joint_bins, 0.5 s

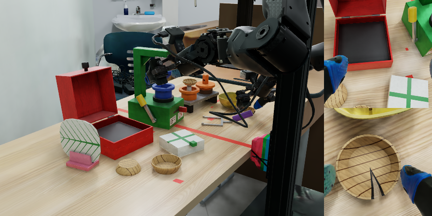R joints -20 10 -2 84 23 -23 -25, 217 -238 22, 51 -25 -82, -45 -89 -1, 64. L joints 28 -51 9 123 -41 19 20, 282 178 219, 85 -17 -51, -20 -98 0, 83. Camera -266 912 470, 56 -75 -34, -80 -60 -1

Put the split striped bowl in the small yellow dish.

119 156 138 203 124 108 57 154 128 128 128 128 128 128 128 227
